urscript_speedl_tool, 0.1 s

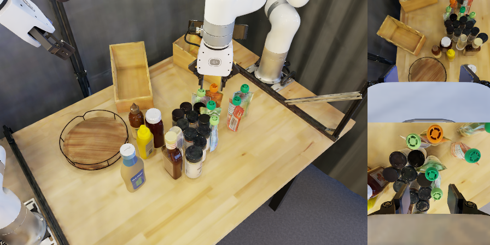R 87 644 671, -2 100 -1, 99 2 -11, 54. L -266 380 532, 28 85 44, 63 18 -76, 89. Camera 890, 0 78 63, 100 0 0

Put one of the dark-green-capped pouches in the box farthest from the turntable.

speedl(in_tool([0.017, 0.020, 0.120, -0.06, 0.05, -0.01]), a=5) # right
rq_move(99) # right
speedl(in_tool([0.000, 0.000, 0.000, 0.00, 0.00, 0.00]), a=5) # left
rq_move(0) # left
